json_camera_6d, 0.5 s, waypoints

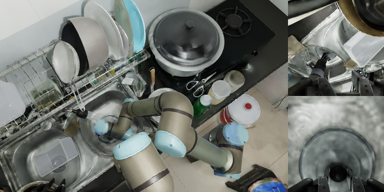R -224 205 1391, -6 18 98, -82 55 -15, 35. L -373 373 965, 14 -32 94, -99 -9 12, 45. Camera 1264, 0 -36 -93
{"right": {"position": [-0.224, 0.205, 1.391], "rotation": [0.569, 0.814, -0.115, -0.820, 0.553, -0.148], "gripper": 0.035}, "left": {"position": [-0.373, 0.373, 0.965], "rotation": [-0.047, 0.945, 0.325, -0.989, -0.089, 0.117], "gripper": 0.045}}

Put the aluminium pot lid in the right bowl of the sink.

{"right": {"position": [-0.224, 0.206, 1.392], "rotation": [0.569, 0.815, -0.114, -0.820, 0.552, -0.148], "gripper": 0.048}, "left": {"position": [-0.373, 0.373, 0.965], "rotation": [-0.051, 0.945, 0.323, -0.989, -0.094, 0.117], "gripper": 0.045}}
